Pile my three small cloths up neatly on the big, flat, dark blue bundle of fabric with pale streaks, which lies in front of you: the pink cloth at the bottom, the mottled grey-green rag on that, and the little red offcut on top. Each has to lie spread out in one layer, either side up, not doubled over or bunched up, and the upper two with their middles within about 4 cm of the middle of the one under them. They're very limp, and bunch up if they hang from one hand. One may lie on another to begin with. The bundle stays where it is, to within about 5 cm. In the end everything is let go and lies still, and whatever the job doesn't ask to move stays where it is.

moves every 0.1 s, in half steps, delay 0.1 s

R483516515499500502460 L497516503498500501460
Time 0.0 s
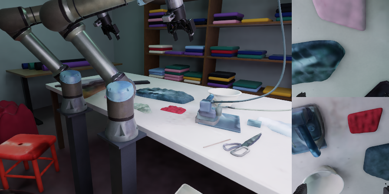C517 R549506504533588534430499571088 L446504604535587534428501569088

R467532531499498502460 L493534506496500501460
R439558557497496505460 L488564511492500502460
R424570572496496507472 L487578514490500503474
R410582583495494512488 L486592516488500503489
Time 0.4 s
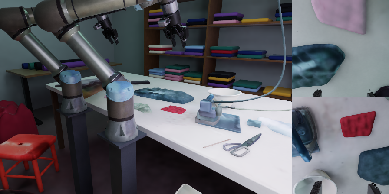C517 R542513511531589533429498570052 L445512605534589532428503569051

R410584583495494514500 L485592514489500505500
R408586584493492514500 L483594515487500505500
R408586584493492514500 L483592515485500506500
R408586584492490517500 L483592515483500505500
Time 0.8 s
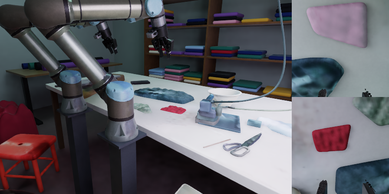C517 R525528526522592531426495567044 L442528608531592525428506569044

R408586584494492516500 L483592515481500505500
R408586584492492517500 L483592515481500505500
R408586584492492517500 L484592517481500505500
R408586584492490519500 L485592514483500505500
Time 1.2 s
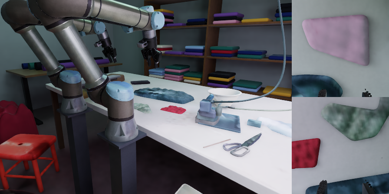C517 R508543542510595528423490563044 L439545611529595514428512568044

R408586584492490519500 L483594515483500505500
R406586584492490519500 L483594513483500506500
R408586584492490517500 L483592515481500507500
R408584584492490517500 L485592514481500505500
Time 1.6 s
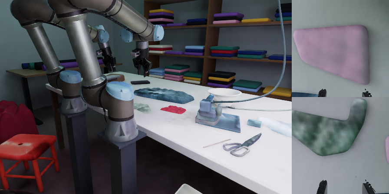C517 R492559557497597523421484559044 L436562613525597503427517566044

R408584584494492516500 L483592515483500505500
R408584584494492516500 L485594512485500504500
R408586584493492514500 L485592512485500506500
R417588578495492512500 L488590509486500504500
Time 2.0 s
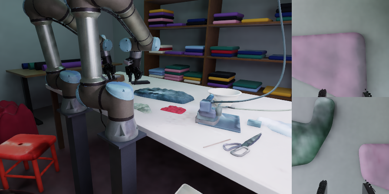C517 R475575572486597519420478556044 L433579616522597493427522564044

R425592569494494510500 L490586509488500503500
R448588547496496507500 L495572503492500502500
R465582532498498507500 L497560503492500502500
R485560514 L498540499
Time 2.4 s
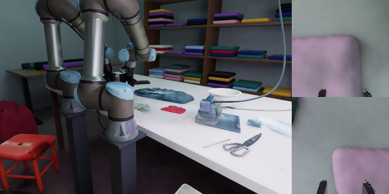C517 R463591583480597515419475553044 L432593617520597486426524563044

R491546506499498502500 L498530501
R498522501 L498514501
R498510501 L498508501
hold
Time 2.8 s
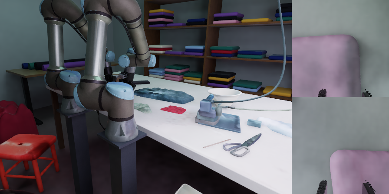C517 R461598584478597514419474553044 L432598617520597484426525562044

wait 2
R500502500
R500504500500502500500 L498504501
R498506501 L498504501
R498508499 L498506501
R498508499 L498504501500502500500
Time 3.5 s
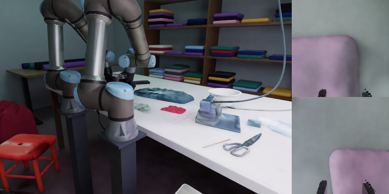C517 R461599585479597514419474553044 L431599617520597484426525562044

R499508498 L498506501
R498506499500502500500 L498506501
R498506499 L498506501
R498504499 L498504501
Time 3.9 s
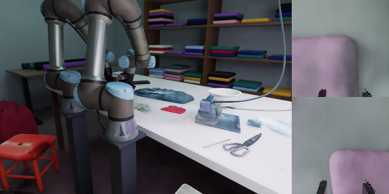C517 R461600585479597515420474554044 L431600618520597484427525563044

R499506498 L498502501
R499506498 L498504501
R498506499 L498504501
R498506499 L498506501
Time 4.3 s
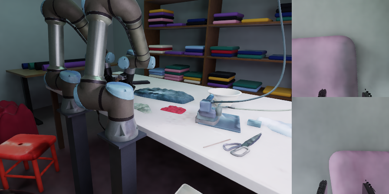C517 R461600585479597515420474554044 L431600618520597484427525563044

R498506499 L497506503
R498508499 L496506501
R498506499 L496506501
R498506499 L498504501
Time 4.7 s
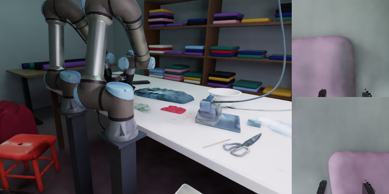C517 R460601585479597515420474554044 L430601618520597484427525563044

R499506498 L499504502
R499508498 L500504500
R499508498 L500506500
R500506500 L500506500
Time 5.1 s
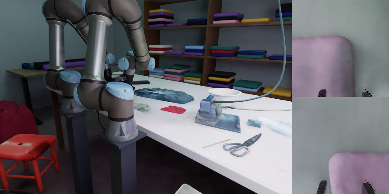C517 R460602584479597515420474554044 L430602618520597484427525563044

R500506500 L500506500
R499506498 L500506500
R499506498 L500506500
R499506498 L500506500
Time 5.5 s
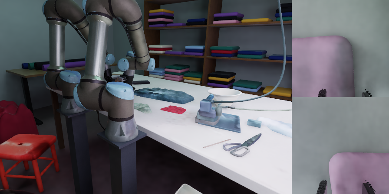C517 R460603584479597515420474554044 L430603618520597484427525563044

R500506500 L500506500
R500506500 L500504500
R500506500 L500504500
R499506498 L500504500
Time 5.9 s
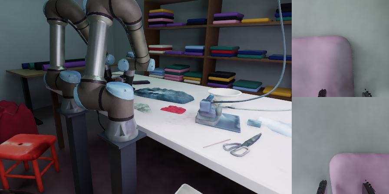C517 R460604584479597515420474554044 L430604618520597484427525563044

R499506498 L500506500
R499506498 L500506500
R500506500 L500506500
R500506500 L500504500
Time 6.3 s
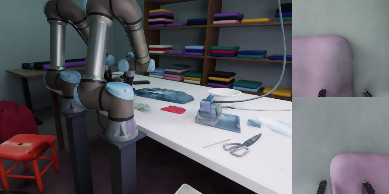C517 R460605584479597515420474554044 L430605618520597484427525563044

R499506498 L499504498
R499506498 L499506498
R499506498 L500506500
R500506500 L500506500
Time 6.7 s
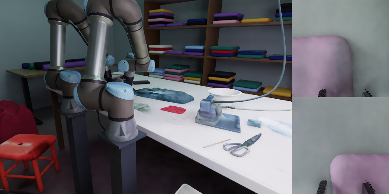C517 R460606584479597515420474554044 L430606618520597484427525563044

R499506498 L500504500
R499506498
R499506498 L500504500
R500506500 L500506500
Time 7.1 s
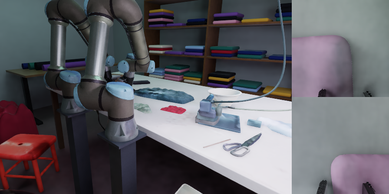C517 R460606584479597515420474554044 L430606618520597484427525563044

R499506498 L500506500
R499506498 L500506500
R499506498 L500506500
R500506500 L500506500
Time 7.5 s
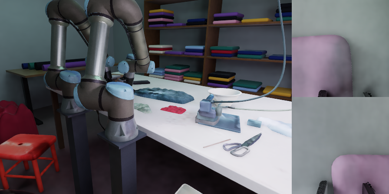C517 R460607584479597515420474554044 L430607618520597484427525563044

R500500500 L500500500
R500500500 L500500500
L500498500
hold
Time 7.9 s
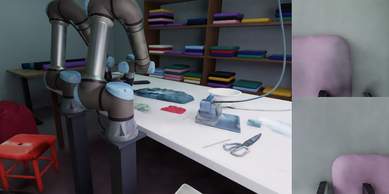C517 R460608584479597514420474554044 L430608618520597484427525563044

hold
R498498501497500495460 L502496501505500505460
R498498501494500491460 L504496501509502510460
R498498501494500491460 L504496499506502509460
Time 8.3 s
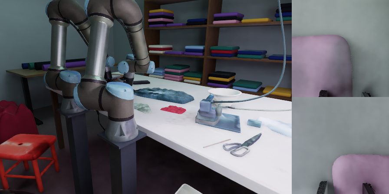C517 R460607585480597514420476554037 L430607618518597486426523563035

R500502500497500497472 L499500498501500504473
R500502500500500500488 L498498499500500500488
R500502500500500500490 L499500498500500500491
R500500500500500500490 L498496499500500500491
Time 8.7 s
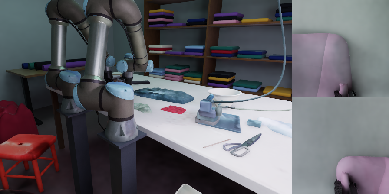C517 R460607585483598512419479555011 L430606618516598488426520564009

R500500500500502500490 L499500498500500500491
hold
hold
hold
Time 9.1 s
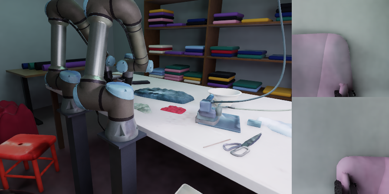C517 R460607585483598512419479555011 L430606618516598488426520564009

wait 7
R499476502 L501478498
R495450505 L505454495
R498408507 L509414496
R500384506 L512392497
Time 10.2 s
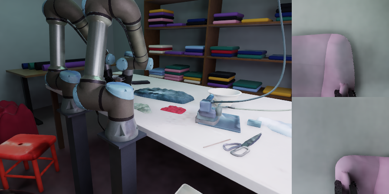C517 R460604585483598512419479555010 L430603617516598488426520564009

R536380505500498500491 L541384500500498500491
R570390507500496500491 L568392501
R614432508500494500491 L608432503500496500491
R630464507502494499491 L625466505500494500491
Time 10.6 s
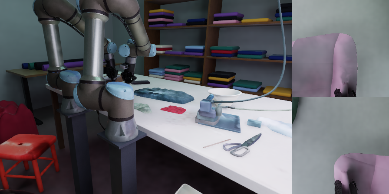C517 R467582586483598511419479554010 L439582617516598488426520564009

R645496508500494500491 L639498503500492500491
R645502508500494500491 L639502503500492500491
R645506508500494500491 L639504503500494500491
R643506508500494500491 L639504503500494500491
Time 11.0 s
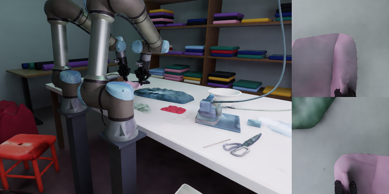C517 R493580588483598511417479551010 L464580617516598488423520560009

R643506508 L639504503
R643504508500494500491 L639506503500494500491
R633504504 L631504503
R625504503 L623504503
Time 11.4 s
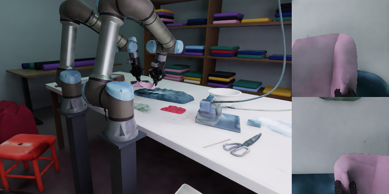C517 R519581589482598511415479548010 L489581618517598489421520558009

R602504502 L602504502
R587504502 L586504504
R558504501 L559502503
R541502500 L542502503
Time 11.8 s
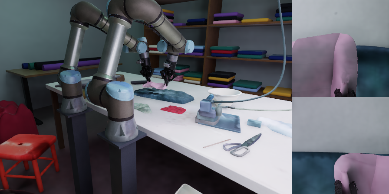C517 R537581590482598511415479548010 L507581618517598489421520558009

R518502499 L521502501
R508500500 L508502500
L502500499
hold
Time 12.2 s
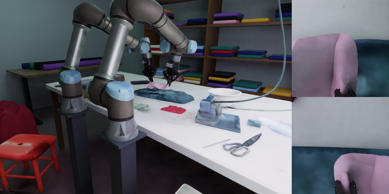C517 R541581590482598511415479548010 L511581618517598489421520558009

hold
hold
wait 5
R508518508 L508516508
R517534518 L517532518
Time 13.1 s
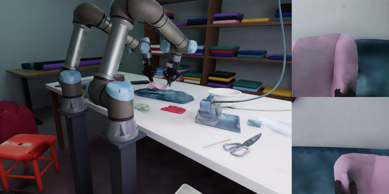C517 R541581590482598511415479548010 L511581618517598489421520557009

R530554529 L527554530
R533560533 L530562538
R536558526 L523560540
R536550518 L516550537
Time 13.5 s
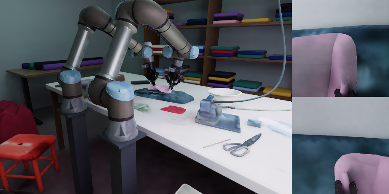C517 R546591595482598511415479548010 L516591623516598489421520557009

R528534511 L508534529
R519526510 L507524521
R508512506 L503512510
R505506503 L499506504
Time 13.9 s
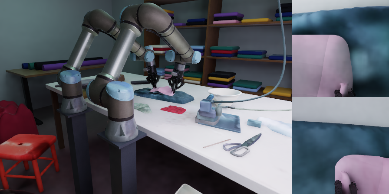C517 R550597597482598511415479548010 L518597628517598489421520557009

hold
hold
hold
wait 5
R500498500500500500535 L500498500500500500535
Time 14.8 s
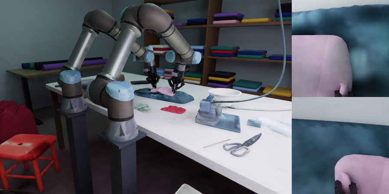C517 R551598597482598511415479548010 L517598628517598489421520557009

R500496500500500500535 L500496500500500500535
R500492500500500500535 L500492500500500500535
R498490501499500502524 L502488501500500500524
R498492501500500500511 L502490501500500500511
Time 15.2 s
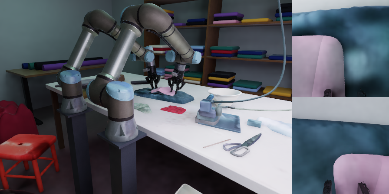C517 R551597597482598511415479548039 L517597628516598489421520557038

R498494501 L502494501
L502496501
R498496501 L502496501
R498496499
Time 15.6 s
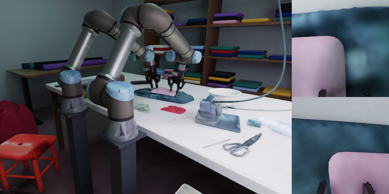C517 R551597597482598511415479548045 L517597628516598488421520557044

R498496501
R498498501
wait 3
R500478494501502502500 L491474498500494500500
R503456487501506502500 L484450494500488500500
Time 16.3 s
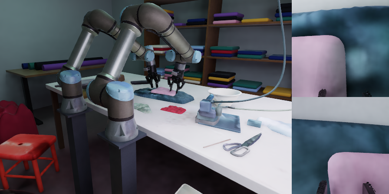C517 R551596597482598511415479548045 L517596628516598489421520557044

R483444453500512500500 L455444456500474500500
R464450425500518500500 L431460419500464500500
R441476400500522500500 L416486385500452500500
R436496399500526500500 L419504379500448500500
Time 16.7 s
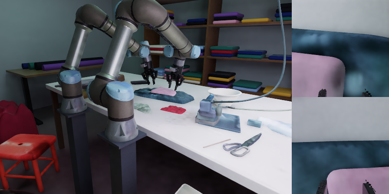C517 R546588587482598512419479554045 L509587619518598492412520542044

R431514396500528500500 L420518374500442500500
R431514396500530500500 L420518374500438500500
R431516396500530500500 L420518376500434500500
R430516396500532500500 L420520376500434500500
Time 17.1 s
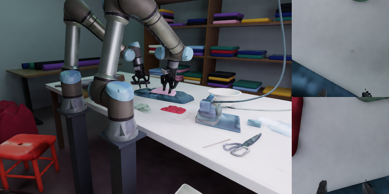C517 R533590568485598515430479568045 L494589597520598499402520507044

R430516396500532500500 L420518376500436500500
R430516396500532500500 L418518377501436502500
R430516396500530500500 L418518377501438502500
R432516398499528498500 L418520377500440500500
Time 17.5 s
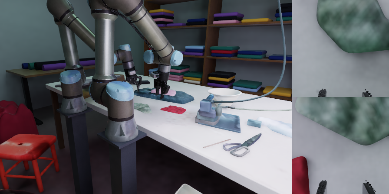C517 R520593550488598518445479581045 L479593574519598507408520467044

R435520401499524498500 L422522382500448500500
R439522408500522500500 L426522389500454500500
R451524424500516500500 L439524408500468500500
R459524438500512500500 L449524422500476500500
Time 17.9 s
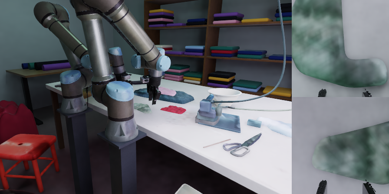C517 R509596534491598519456479587045 L467596555515598512422520441044

R475522459500506500500 L464522449500486500500
R482518470 L474518465501490502500
R492510486 L488512487
R497504495 L495506495
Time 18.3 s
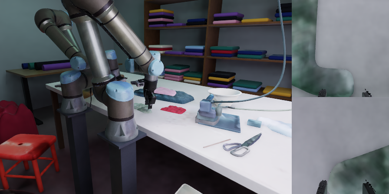C517 R503600524492598519461479590045 L459600544514598514430520432044

hold
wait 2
R502514499 L502516499
R504528499 L507528496
R501536498 L509536496
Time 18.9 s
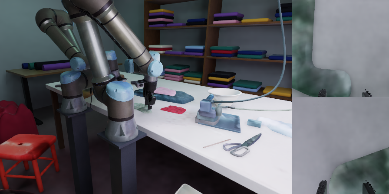C517 R503601524492598519461479590045 L459601543514598514430520432044

R501530498 L507530496
R499522498 L502524499
R500518500 L500518500
R500510500500502500460 L500510500502500499460
